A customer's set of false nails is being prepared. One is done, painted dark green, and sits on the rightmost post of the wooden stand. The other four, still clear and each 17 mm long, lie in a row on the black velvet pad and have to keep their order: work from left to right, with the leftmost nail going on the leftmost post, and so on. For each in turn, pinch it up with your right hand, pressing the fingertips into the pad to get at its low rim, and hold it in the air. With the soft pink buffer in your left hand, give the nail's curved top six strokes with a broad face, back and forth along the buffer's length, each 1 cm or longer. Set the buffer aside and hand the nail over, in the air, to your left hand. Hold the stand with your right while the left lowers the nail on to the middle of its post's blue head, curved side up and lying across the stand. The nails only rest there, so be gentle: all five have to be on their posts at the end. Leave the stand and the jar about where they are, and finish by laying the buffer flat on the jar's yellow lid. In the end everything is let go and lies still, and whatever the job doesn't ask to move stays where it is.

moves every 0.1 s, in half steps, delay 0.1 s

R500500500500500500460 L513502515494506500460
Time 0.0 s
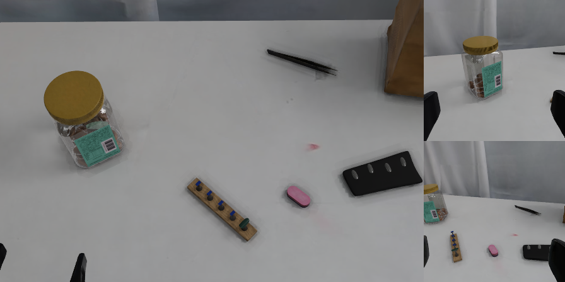C562 R555672294454512588588517544100 L435678306513518598599503487100

R500500500500500500460 L526502531488510503460
R500500500500500500460 L551506543474520503470
R500500500500500500462 L567504548466526504489
R500500500500500500476 L587510551462532506500
R500500500500500500492 L599520554460534506500
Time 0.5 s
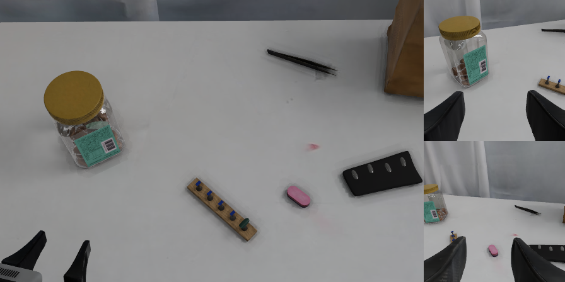C562 R555672294454512588588517544037 L441682311520534592597504478055

L615530558462536508500
L628534561464536508500
L636538560472532506500
L640540560476530503500
L642542558482526501500
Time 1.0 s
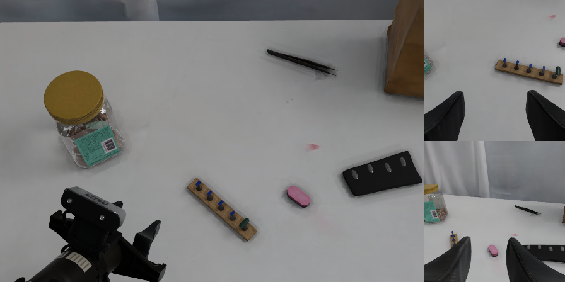C562 R555672294454512588588517544029 L466691323537563568587502451055

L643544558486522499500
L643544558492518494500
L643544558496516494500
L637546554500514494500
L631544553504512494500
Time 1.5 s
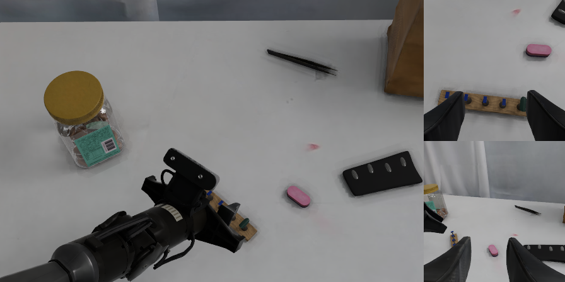C562 R555672294454512588588517544029 L494703335545571554579496439055

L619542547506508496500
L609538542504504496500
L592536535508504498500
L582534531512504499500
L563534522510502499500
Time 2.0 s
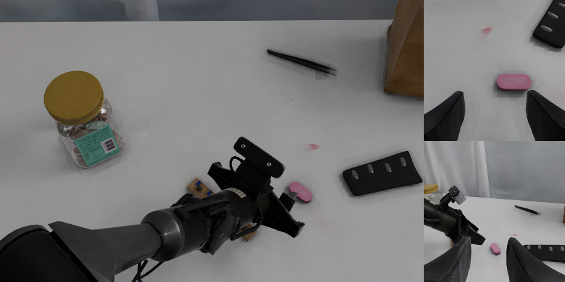C562 R555672294454512588588517544029 L516714343549570552575497434055

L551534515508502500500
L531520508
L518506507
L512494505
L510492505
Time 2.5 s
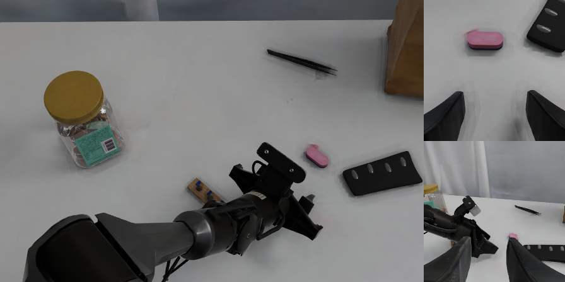C562 R555672294454512588588517544029 L522720345548569553574500433055

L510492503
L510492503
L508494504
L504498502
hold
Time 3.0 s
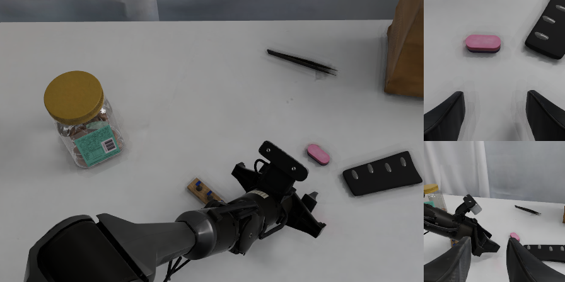C562 R555672294454512588588517544029 L523719345549568554574499433055

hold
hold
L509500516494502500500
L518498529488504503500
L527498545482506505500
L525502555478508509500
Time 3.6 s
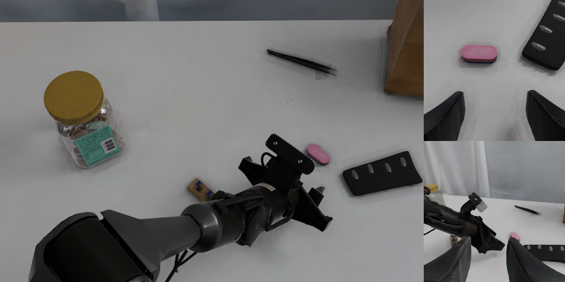C562 R555672294454512588588517544029 L527719348551569552574497432055

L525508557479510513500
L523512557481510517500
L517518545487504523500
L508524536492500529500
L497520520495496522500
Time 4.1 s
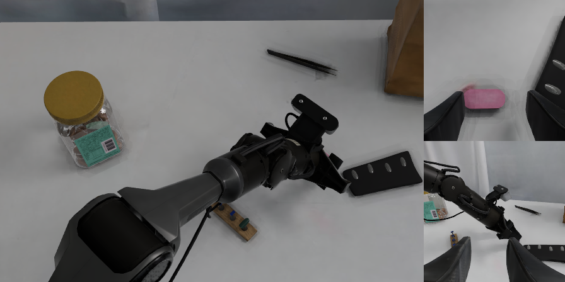C562 R555672294454512588588517544029 L535719360548577542570495429055

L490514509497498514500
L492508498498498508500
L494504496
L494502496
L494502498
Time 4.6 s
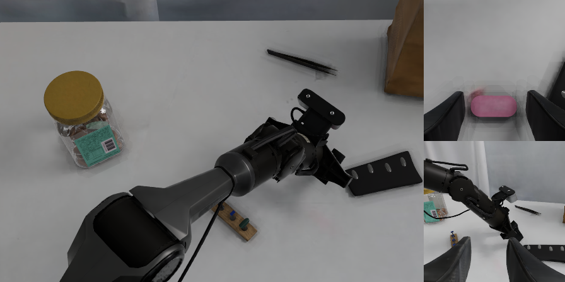C562 R555672294454512588588517544029 L534721362541581542572499430055

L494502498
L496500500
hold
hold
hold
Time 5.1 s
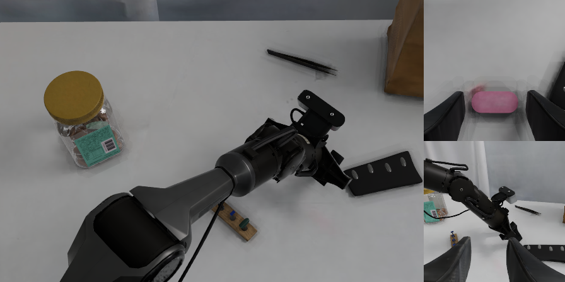C562 R555672294454512588588517544029 L534722362540582541572500430055

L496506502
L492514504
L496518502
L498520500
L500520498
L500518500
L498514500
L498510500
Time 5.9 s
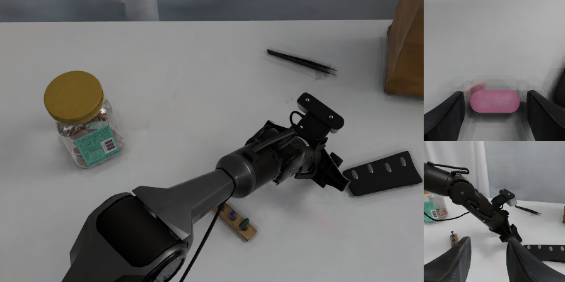C562 R555672294454512588588517544029 L534724362540582541572500430055

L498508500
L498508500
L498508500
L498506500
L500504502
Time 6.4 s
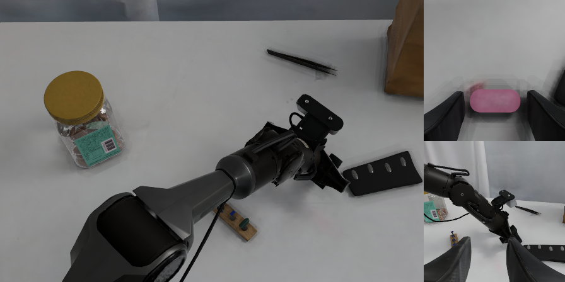C562 R555672294454512588588517544029 L534725362540582541572500430055

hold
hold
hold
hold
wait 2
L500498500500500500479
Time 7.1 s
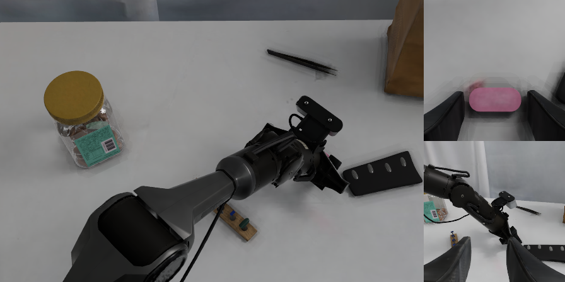C562 R555672294454512588588517544029 L533726362540582541572500430055

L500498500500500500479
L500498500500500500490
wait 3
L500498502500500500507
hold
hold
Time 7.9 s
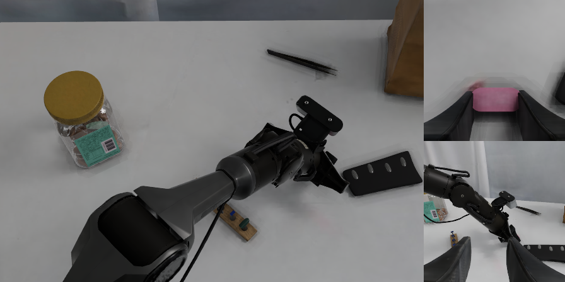C562 R555672294454512588588517544029 L534725362540582541572500430037

hold
hold
R495500514498502500500 L498498500
R492502531 L498494502
R489508549489504491500 L496486502
R487510559483506485500 L496482502
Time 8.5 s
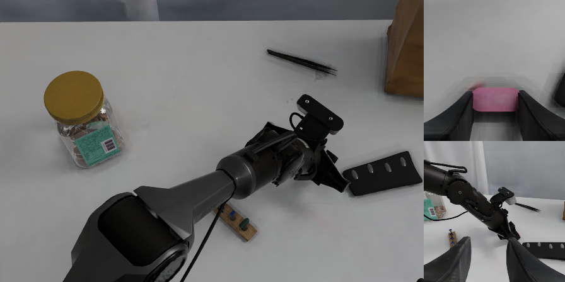C562 R554674297455516588589518542029 L534725362540582541572500430037

R486522573479508477500 L492472502
R487528585480510473500 L490460507
R489540597484512471500 L484452495508502500500
R494546603486512471500 L479448483512504503500
R496554608492514472500 L466456460520512507500
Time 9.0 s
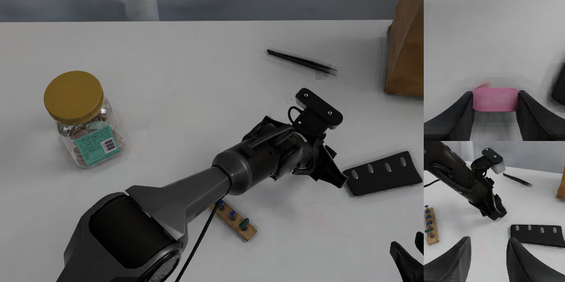C562 R551683311464540584593509536029 L532720362539582542571502429037

R494558611497512474500 L453464447527520509500
R492558609501506484500 L444472425530532506500
R492558605504502492500 L439474413530540504500
R491554597506500500500 L428474400532546500500
R489550589508498502500 L422476390534552498500
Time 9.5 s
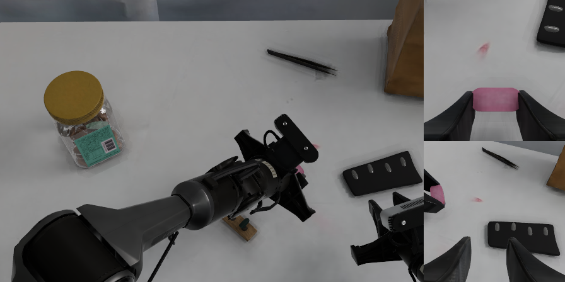C562 R550699332475551583595498530029 L519714349543577548556519420037

R490546579508498502500 L417478386534552492500
R492544571506498502500 L414478389531550488500
R493540558506498506500 L426480400515542483500
R493538550505500510500 L441482411501536480500
R494532538505500510500 L454486422485528479500
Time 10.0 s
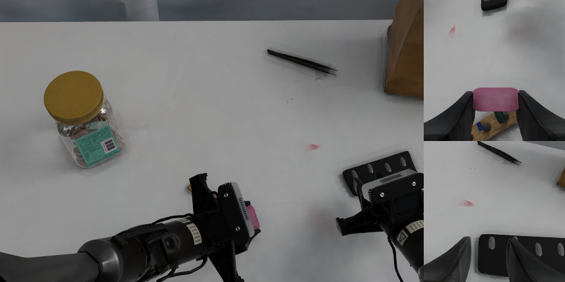C562 R549711346474550583595498530029 L501709327562565543529531410037

R494528530504500506500 L460490426477526481500
R497514520506498504500 L462492426469524486500
R499504514 L462494424465526488500
R499496510 L472496425464530494500
R498494508 L484498429466532498500
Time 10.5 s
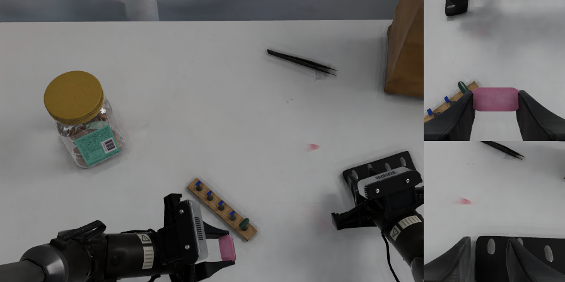C562 R548716349473548583595501530029 L493707314575563520515514402037

R498494508 L493498450478524501500
R498494508 L499496474488512499500
R500494506 L499498490494504498500
R500496504 L500498496
hold
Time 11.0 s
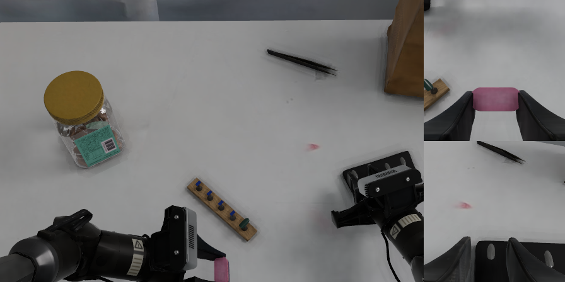C562 R548715350472547584595501531029 L491707307576564503502503400037

L500498496
hold
hold
hold
hold
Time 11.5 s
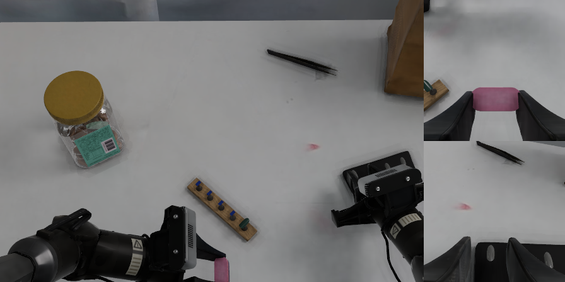C562 R548715350472546584595501531029 L491706306577564503502502400037

hold
R500508504500500500495
R502516508500500500495
R503522510
R503524510
R500514506
